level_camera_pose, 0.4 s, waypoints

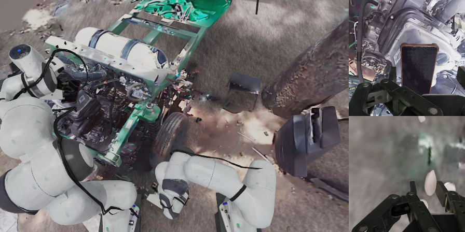R -106 1505 356, -24 96 14, -85 -28 45, 35. L -541 787 651, -8 96 27, -99 -5 -9, 88. Camera 1528, 0 84 55, 100 -1 0
R474876339476596514415472545035 L365697413492596527401495491088

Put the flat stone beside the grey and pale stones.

R477868338478597513414475545035
